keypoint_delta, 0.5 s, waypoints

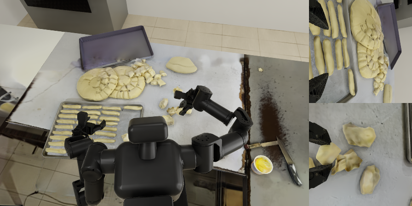R 156 1213 654, -34 94 4, 11 0 99, 39. L -403 1105 552, 17 60 79, 98 1 -22, 95. Camera 1274, -2 86 51, 100 3 0

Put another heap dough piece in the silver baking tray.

R500460501501500506500500497
